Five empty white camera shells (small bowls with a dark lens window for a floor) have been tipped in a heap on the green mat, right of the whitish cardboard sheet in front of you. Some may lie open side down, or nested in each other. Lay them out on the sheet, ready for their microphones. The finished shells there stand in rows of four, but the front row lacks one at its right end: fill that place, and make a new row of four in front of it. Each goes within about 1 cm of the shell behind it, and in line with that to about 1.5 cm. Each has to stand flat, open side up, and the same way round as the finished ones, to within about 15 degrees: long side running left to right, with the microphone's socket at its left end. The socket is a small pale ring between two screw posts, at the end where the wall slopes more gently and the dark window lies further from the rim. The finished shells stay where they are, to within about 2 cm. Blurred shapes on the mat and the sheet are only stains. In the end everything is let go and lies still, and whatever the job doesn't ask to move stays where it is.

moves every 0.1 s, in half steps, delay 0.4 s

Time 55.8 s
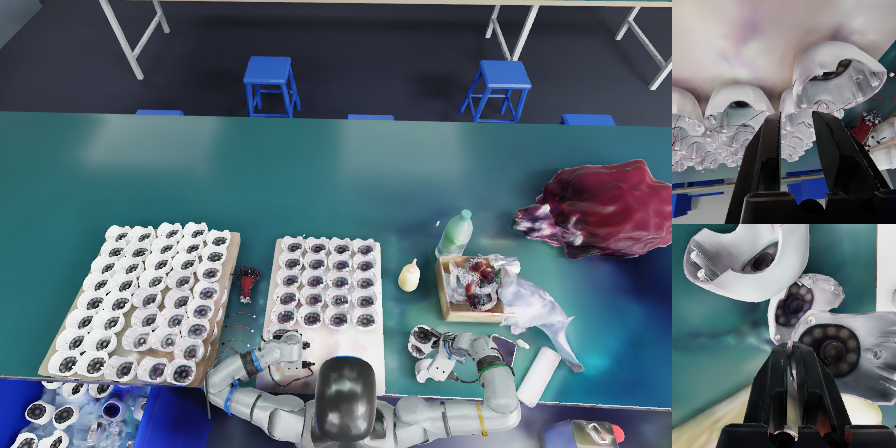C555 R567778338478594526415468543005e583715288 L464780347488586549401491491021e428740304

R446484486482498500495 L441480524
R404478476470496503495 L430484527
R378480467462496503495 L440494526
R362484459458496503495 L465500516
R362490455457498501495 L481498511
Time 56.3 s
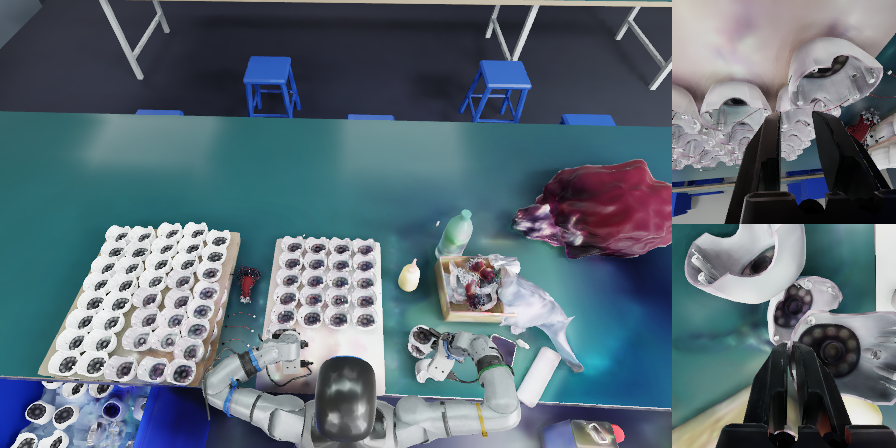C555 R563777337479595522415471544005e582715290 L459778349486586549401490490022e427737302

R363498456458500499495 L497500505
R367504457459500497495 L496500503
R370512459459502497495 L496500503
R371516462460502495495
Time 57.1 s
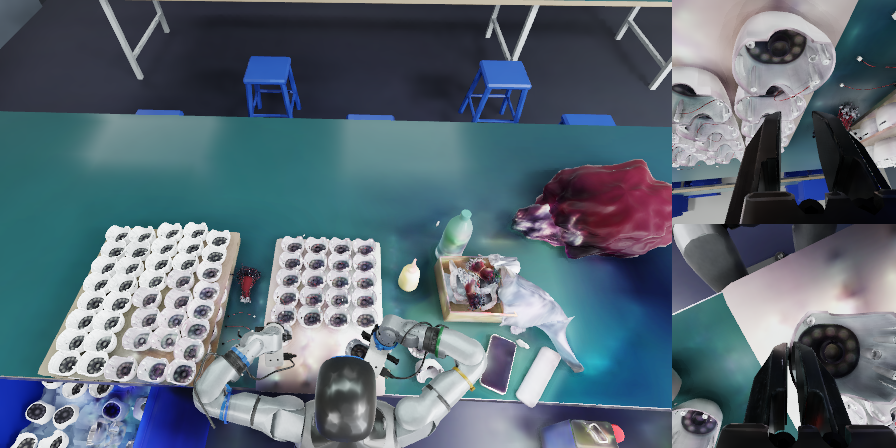C555 R514775324478594474411491545005e568722318 L452778352488587548401491491022e426731298

R469536500487502498495
R487550500
R500548504
R500538504
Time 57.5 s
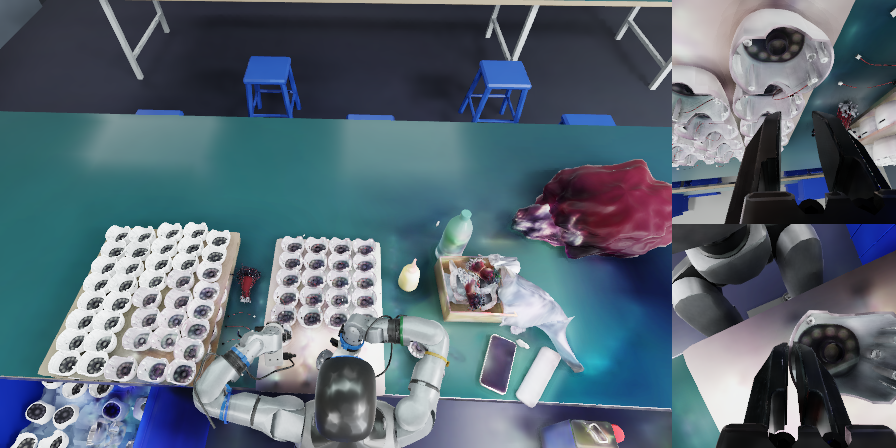C555 R498779319480588456411502546005e553728328 L451778352488587549401491491022e426731298

R499528502
R498524499
R498516499
R500508500
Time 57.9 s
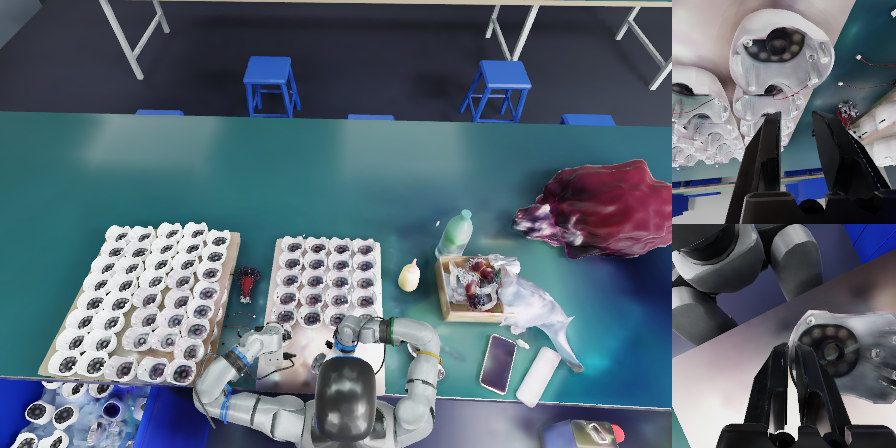C555 R496787319479586454412504547005e549733329 L451778352488587549401491491022e426731298

R500504500503498499514
R499504497503498499514
R501504498503498499511
hold
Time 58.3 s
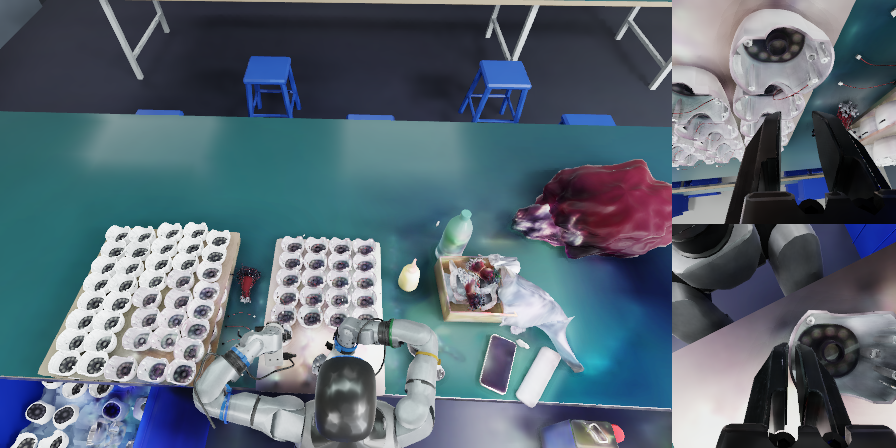C555 R496789319479586454412504547005e548735329 L451778352488587549401491491022e426731298

hold
hold
hold
R504472513
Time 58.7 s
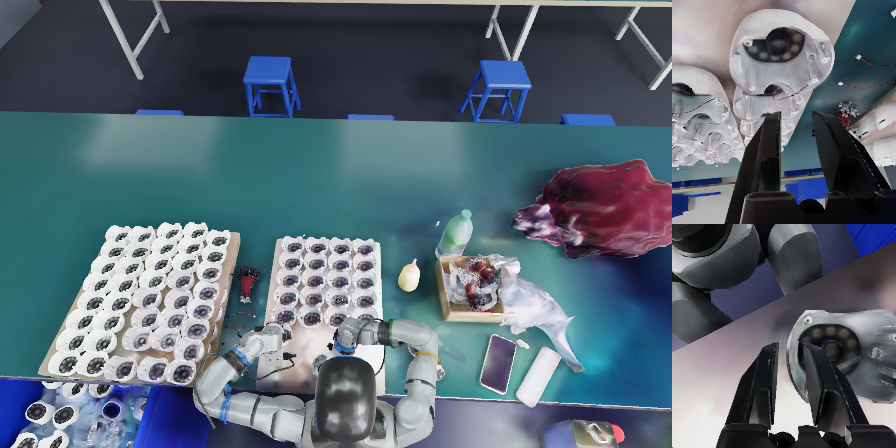C555 R496790319480587454412504547018e548735329 L451778352488587549401491491022e426731298

R512446526
R530426538500514500540
R547424540501528498540
R583428535503548499540
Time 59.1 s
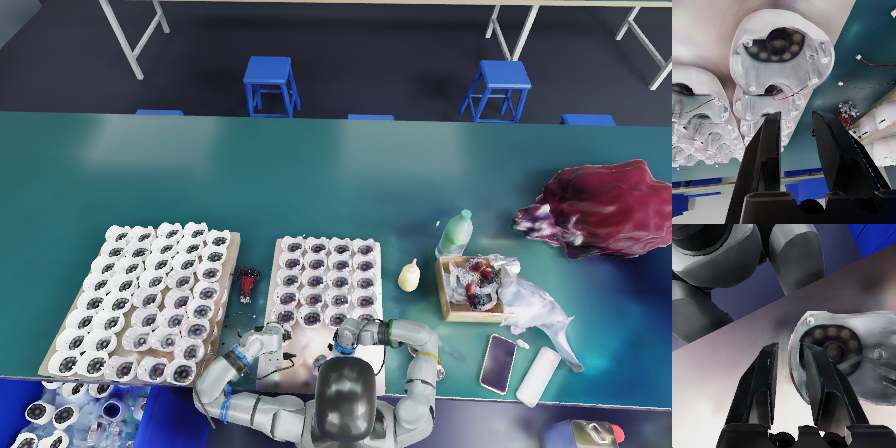C555 R497789320481587455411504546018e550733328 L451778352488587549401491491022e426731298

R604434530503558499530
R622444526502566501518
R621454518499566502507
R617462517497566505500
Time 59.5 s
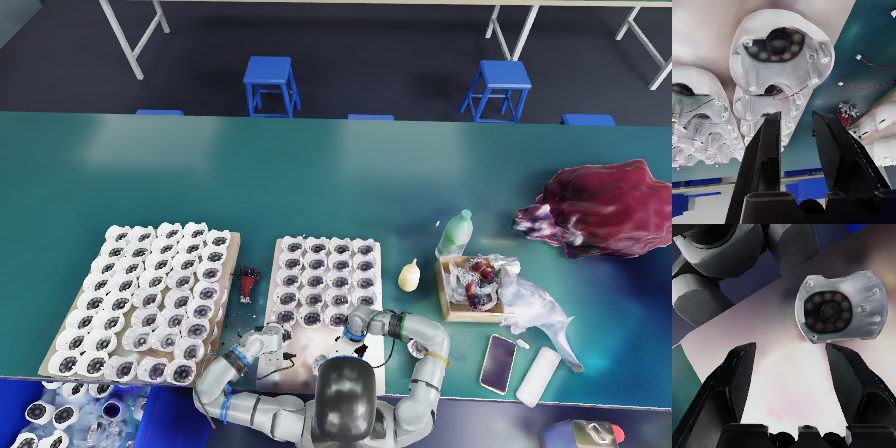C555 R506777328476589461420504560064e559725324 L451778352488587549401491491022e426731298

R607466518496564507500
R583470517497552510500
R565474517497544510500
R533484510498526508500
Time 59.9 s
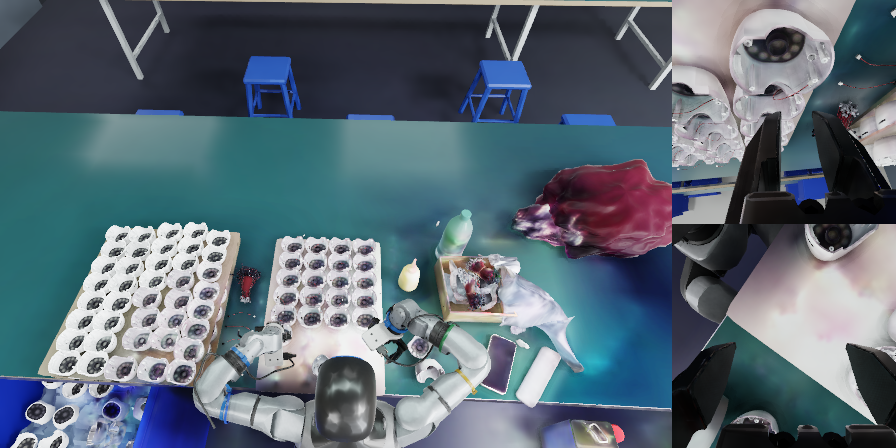C555 R530769333462589476454504589081e575718309 L451778352488587549401491491022e426731298

R513492505498512504500
R504498502
R504498502
R503498504
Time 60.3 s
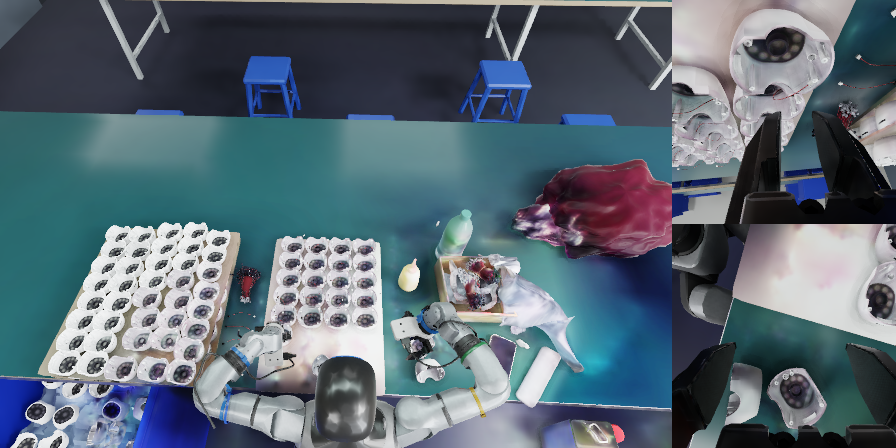C555 R543764336453587487479504598081e580716299 L451778352488587549401491491022e426731298

hold
hold
hold
hold
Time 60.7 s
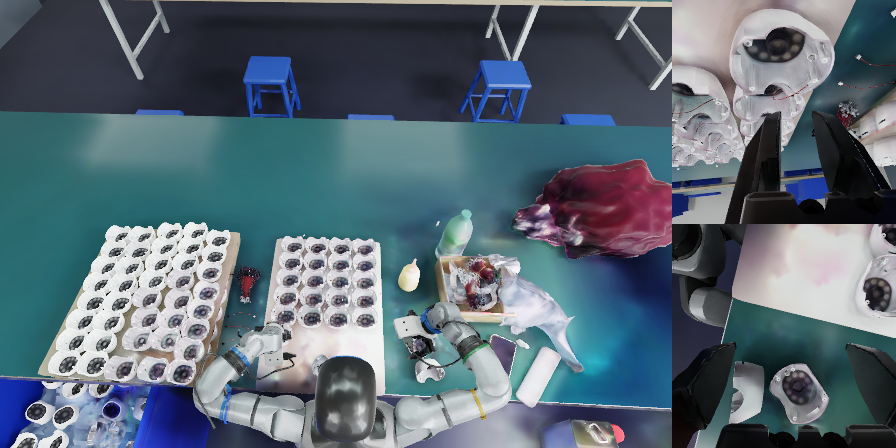C555 R543764335453587487480504598081e581716298 L451778352488587549401491491022e426731298

hold
L513492487489488481500
L527482473479476462500
L546478454464460444500
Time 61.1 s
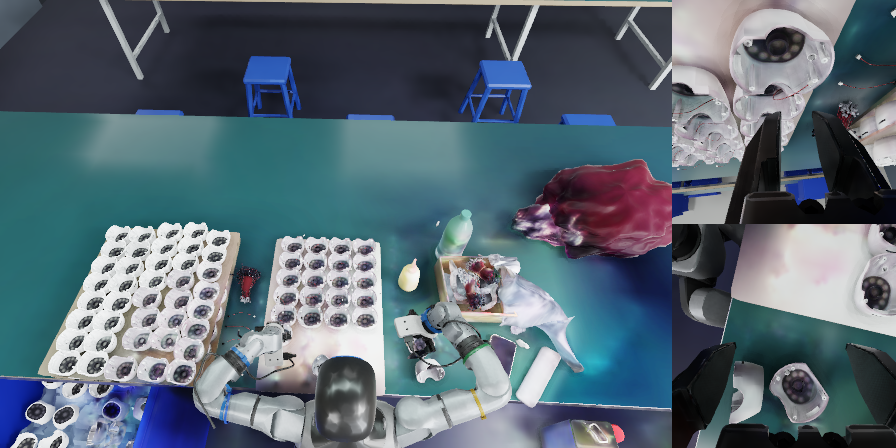C555 R543764336453587487481504598081e581716298 L451778352488587549401491491022e426731298

L557478444454452436500
L567486433443446435500
L569492430437442439500
L574504425431442445500
L576514420426444451500
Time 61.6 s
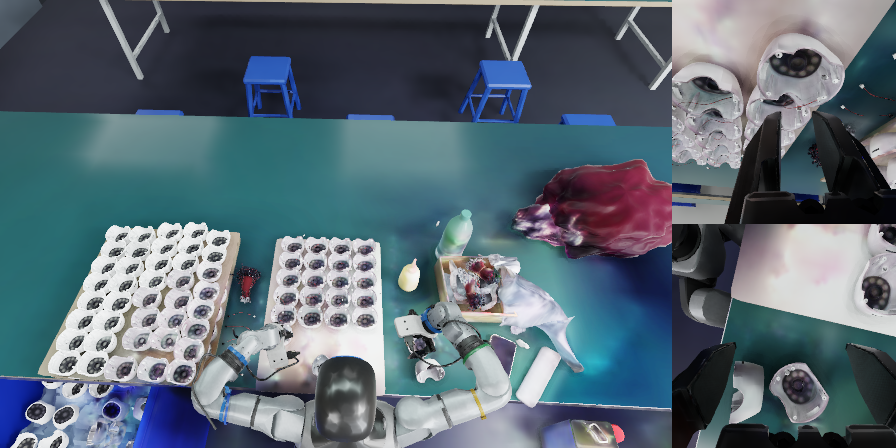C555 R543764336453587487481504598081e581716298 L457775346504595531405513472022e426729297

L573522422424448459500
L567526429424452468500
L554524442435464478500
L540522453447472485500
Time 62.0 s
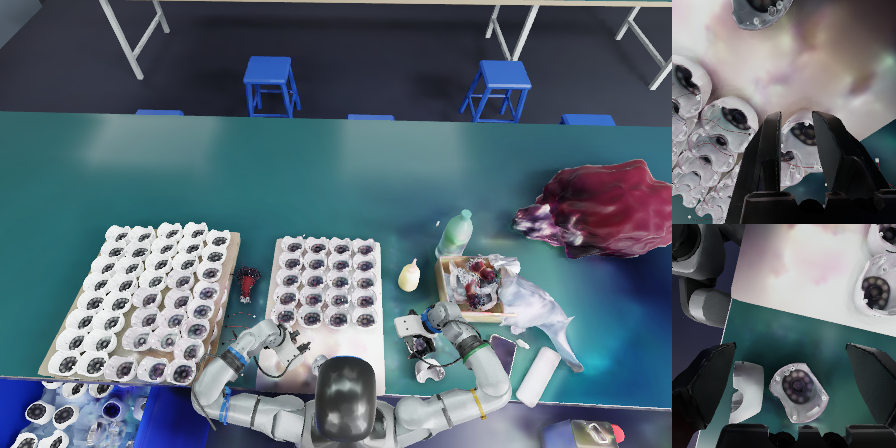C555 R543764336453587487481504598081e581716298 L469776334531595501428524434022e426730297

L522512471470484494500
L510506485486492497500
L505500491494498499500
L504498493
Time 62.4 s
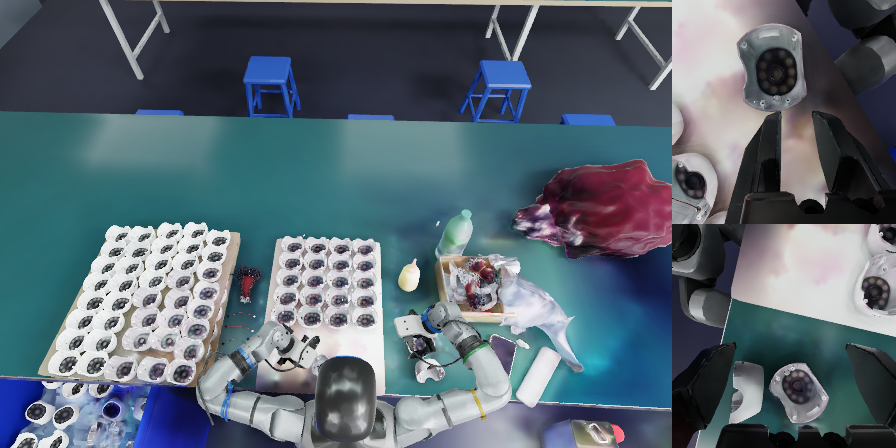C555 R543764336453587487481504598081e581716298 L479780325549584476450505414022e426735300

L503498495
L503498495
L502500496
hold
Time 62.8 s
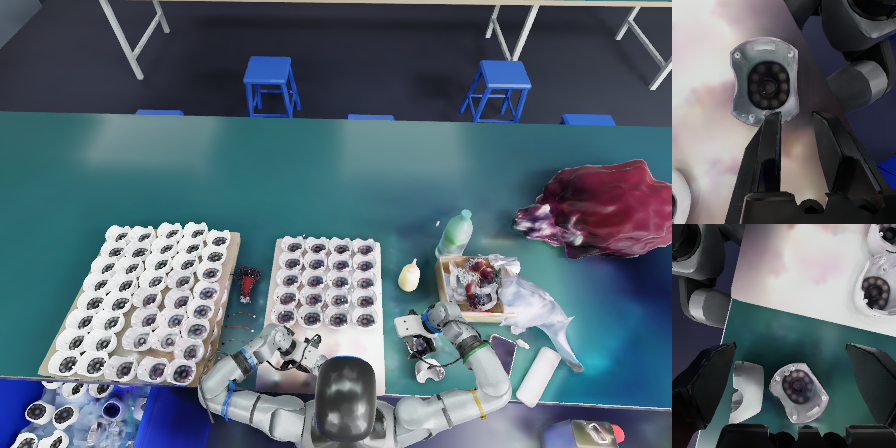C555 R543764336453587487481504598081e581716298 L480781323550582474453500412022e427737301

hold
hold
L517520488504500500500
L534542477506498501500
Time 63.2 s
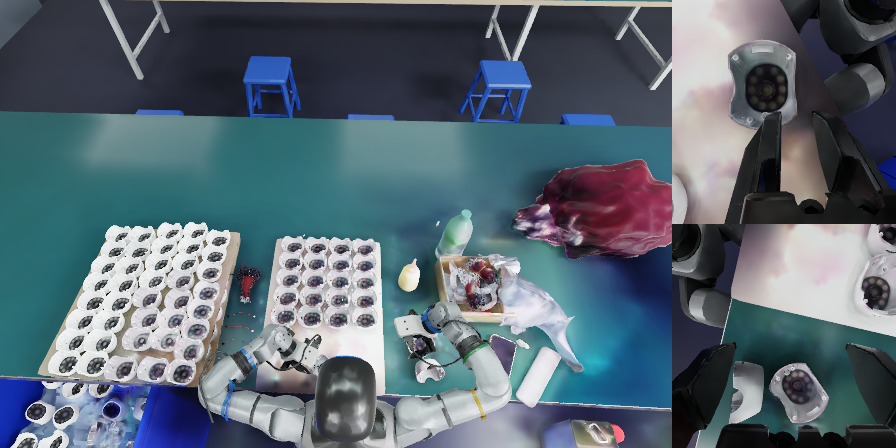C555 R543764336453587487481504598081e581716298 L480781323551582472453499412022e427737301

L538560474505498503500
L535564480504498504500
L522554487502498505500
L514542489
L504526496
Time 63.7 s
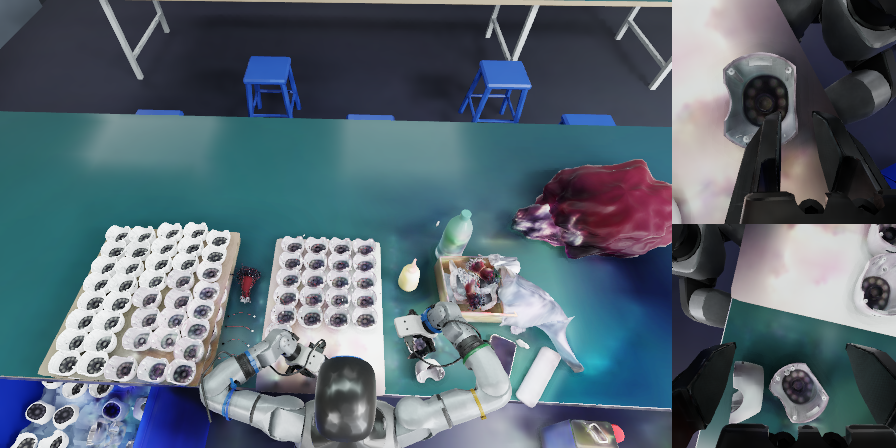C555 R543764336453587487481504598081e581716298 L485786319552581474453501412022e427740302

L501514498
L498506499502500501478
L498504499502500501478
L498504499502500501491
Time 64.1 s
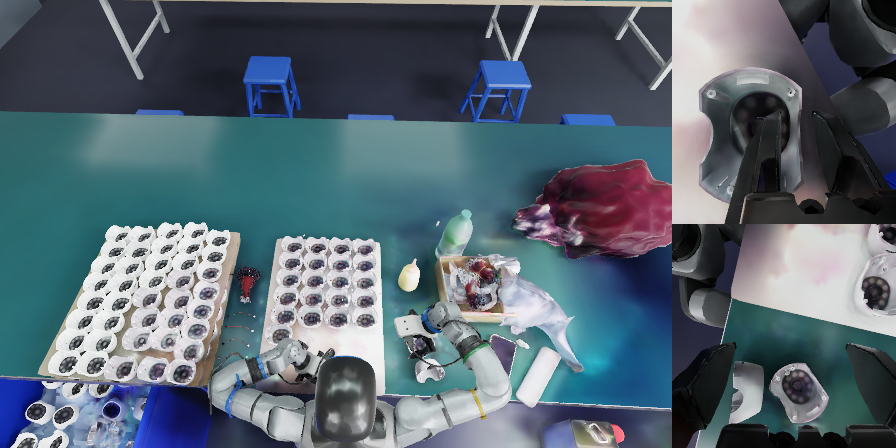C555 R543764336453587487481504598081e581716298 L489793318551582474454501411022e429746303

L496504498502500501495
L496504498502500501495
L498504499501500503495
L498480499
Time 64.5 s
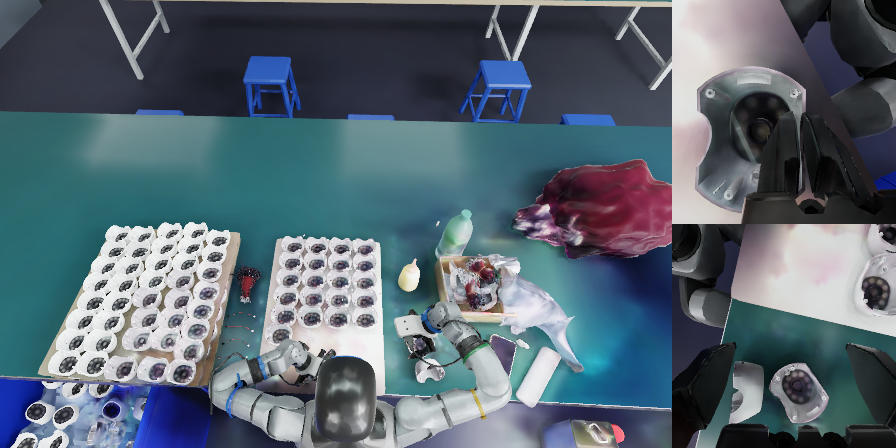C555 R543764336453587487481504598081e581716298 L489793318551582475454501411005e429747304

L498458499
L500448500
L503454499
L501474498
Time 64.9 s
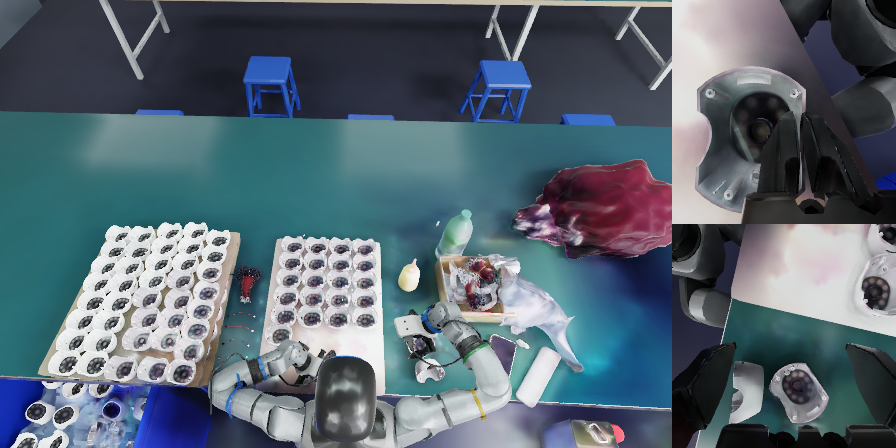C555 R543764336453587487481504598081e581716298 L489793318550583476454502411005e429746303

L503486499
L502494501
L502496501
L502496501
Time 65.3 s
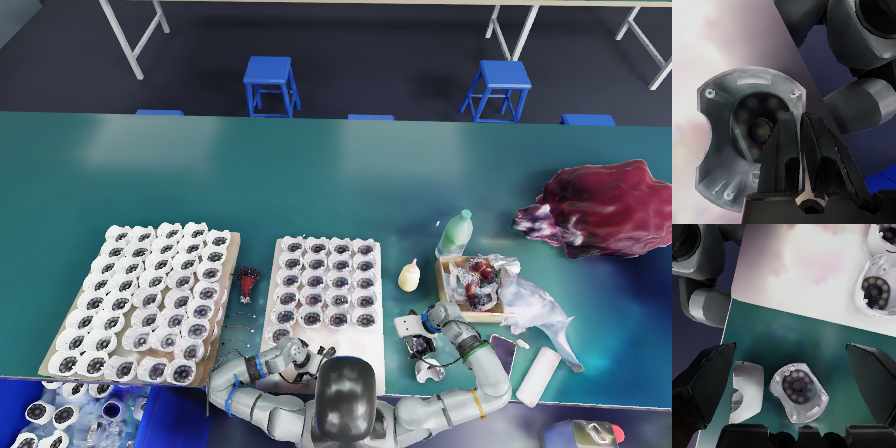C555 R543764336453587487481504598081e581716298 L489786318550583476454502411005e429743304

L502496501
L502496501
hold
hold
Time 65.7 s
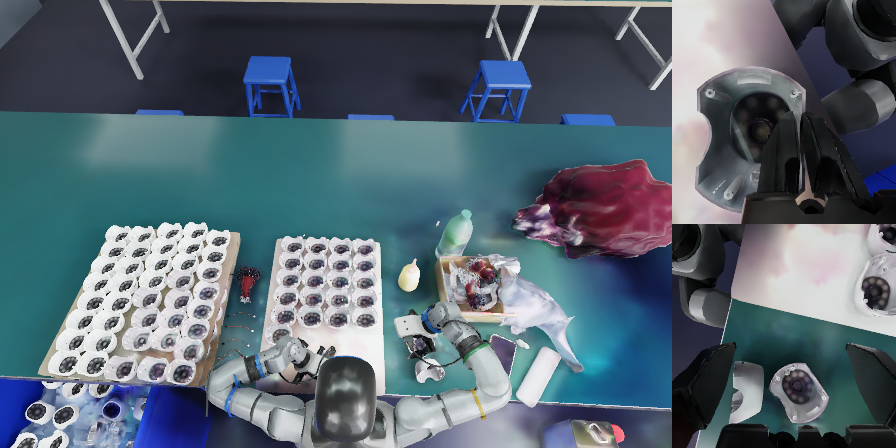C555 R543764336453587487481504598081e581716298 L489786318550583476454501411005e429743304

hold
hold
L488478528498482499495
L477456558498466499495
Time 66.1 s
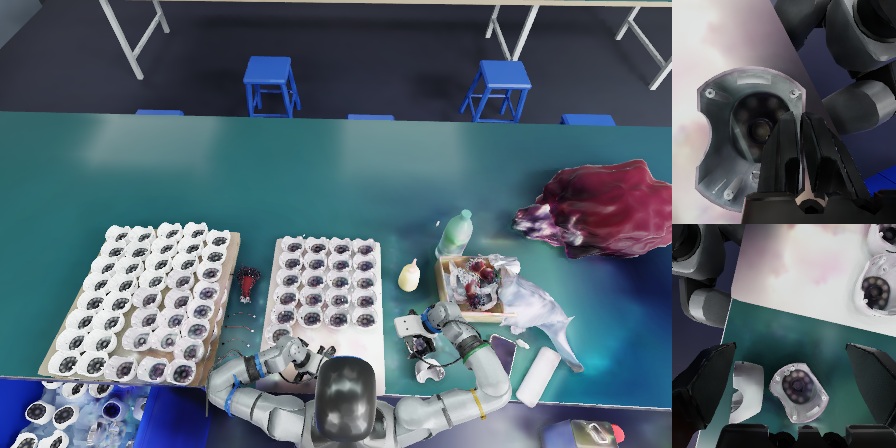C555 R543764336453587487481504598081e581716298 L489785318550583476454502411005e428742304

L464458594497450496495
L457470613496442494495
L460496601496446494495
L467512582496456494495
L482514545497474496495
L489508521500488500495
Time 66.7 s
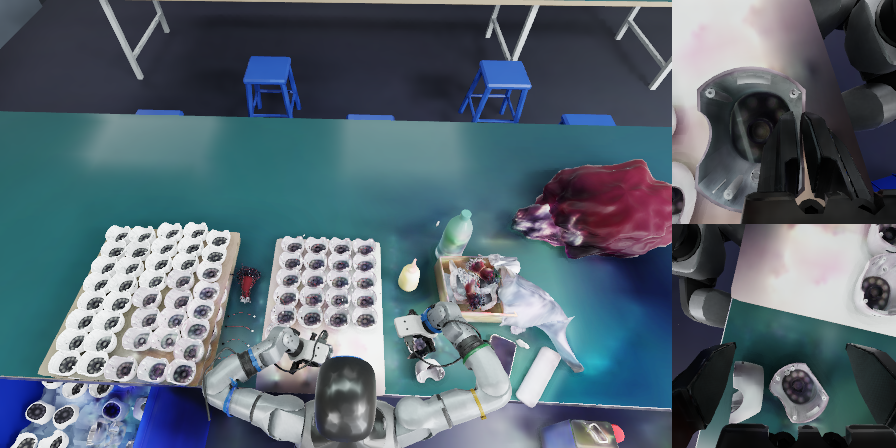C555 R543764336453587487481504598081e581716298 L484779331556582487477501403005e428739304

L495504506
L496504504
L496502504
L496502504
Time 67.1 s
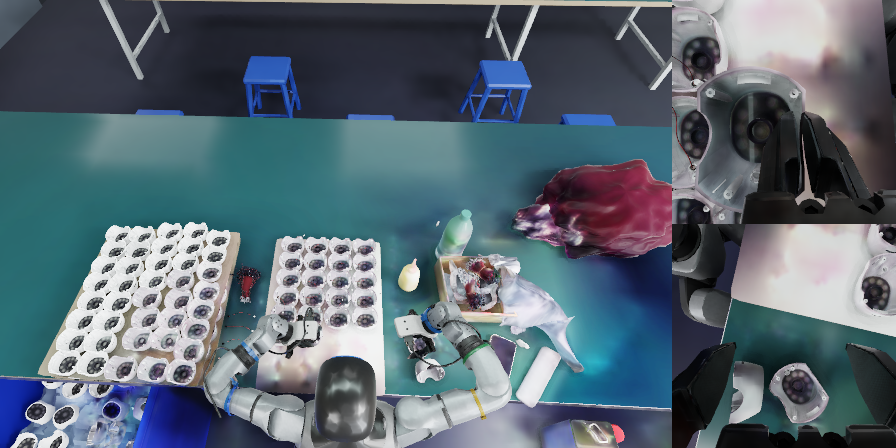C555 R543764336453587487481504598081e581716298 L480780340559580496495499400005e428740304

L496502503
hold
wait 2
R525510504506484492460
R550522507514470485460
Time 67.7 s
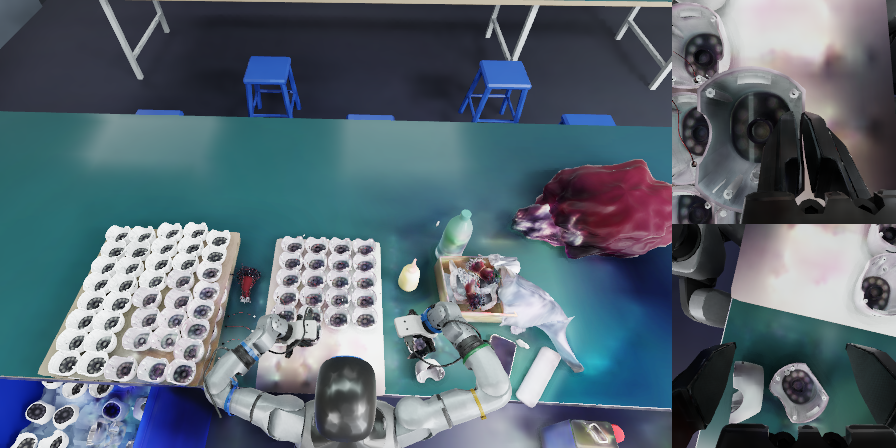C555 R543764336453587487481504598081e581716298 L480781341559581497496499400005e428740304

R583534513519454476460
R601540513519444471473
R601548513516444472486
R594554509515446474500
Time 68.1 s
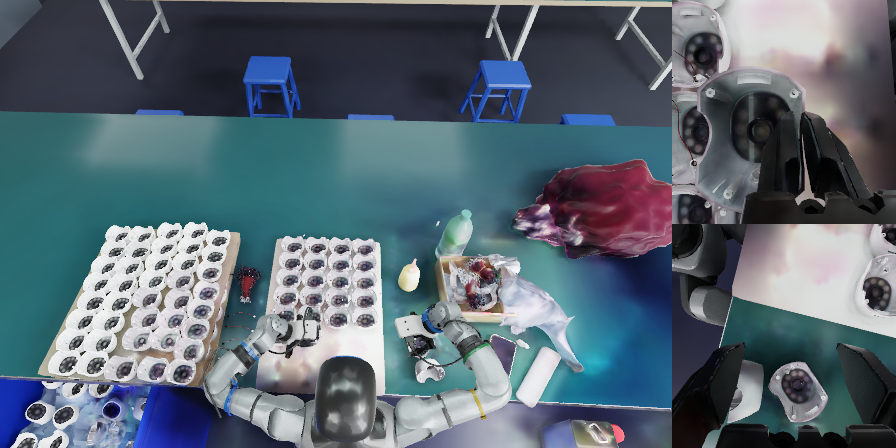C555 R546765336456589487474502596049e581717299 L479781341559581497496499400005e428740304

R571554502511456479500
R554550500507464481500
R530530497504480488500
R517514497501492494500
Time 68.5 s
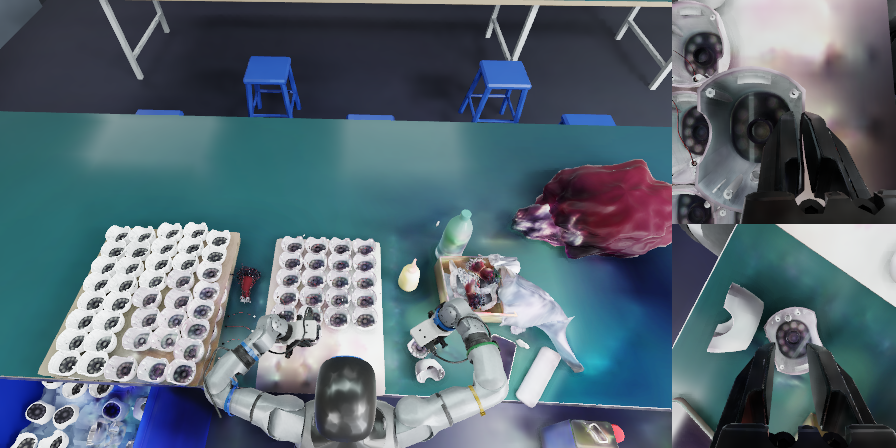C555 R562774339475596485444499583023e581720302 L479781341559581497496499400005e428740304

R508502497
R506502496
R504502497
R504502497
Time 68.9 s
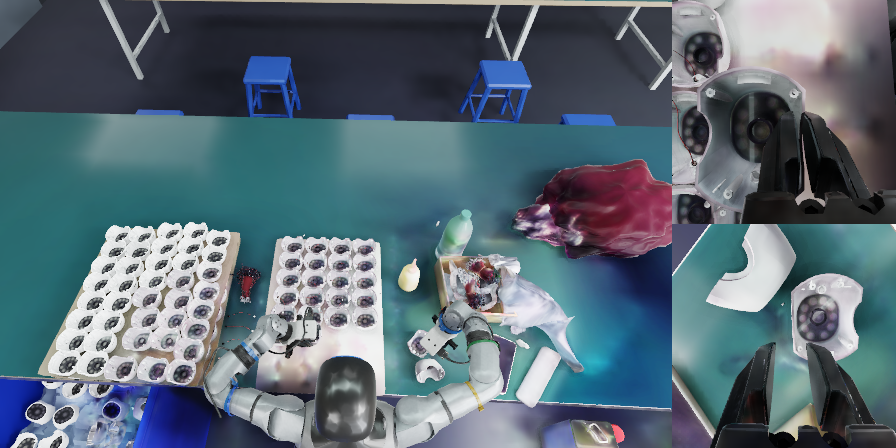C555 R568780339484598485432500573023e580723304 L479781341559581497496499400005e428740304

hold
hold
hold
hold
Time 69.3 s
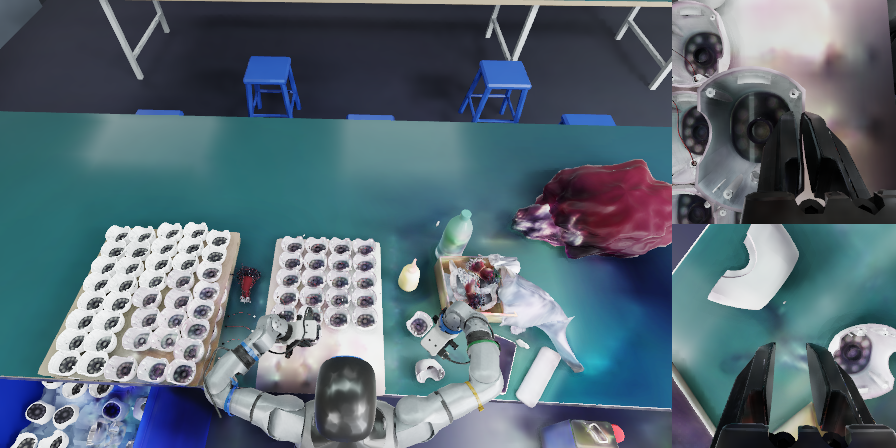C555 R569780339485598484432501573023e580723304 L479781341559581497496499400005e428740304

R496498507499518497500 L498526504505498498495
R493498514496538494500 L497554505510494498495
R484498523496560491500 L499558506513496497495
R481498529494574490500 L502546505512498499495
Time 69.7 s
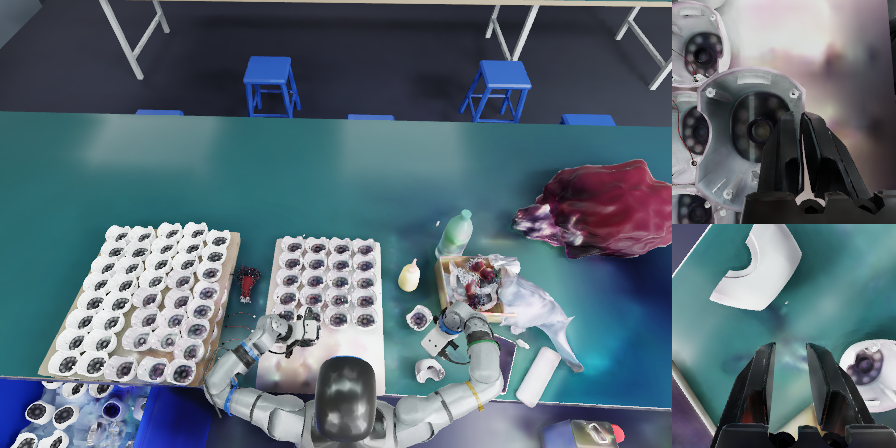C555 R569780338485598484432501573023e580723304 L479781341559581497496499400005e428741304

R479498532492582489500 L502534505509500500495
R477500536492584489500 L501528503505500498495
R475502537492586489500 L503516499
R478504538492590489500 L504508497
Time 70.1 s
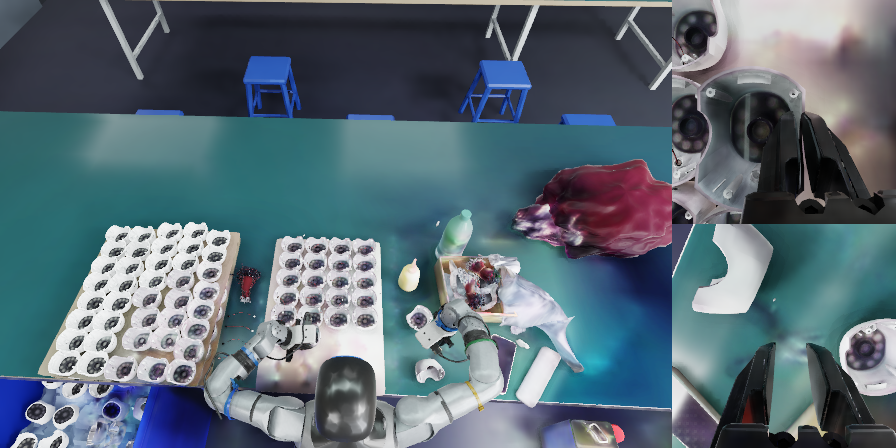C555 R567780343486598488457505590023e579722305 L478790342559580504500505400005e428744302

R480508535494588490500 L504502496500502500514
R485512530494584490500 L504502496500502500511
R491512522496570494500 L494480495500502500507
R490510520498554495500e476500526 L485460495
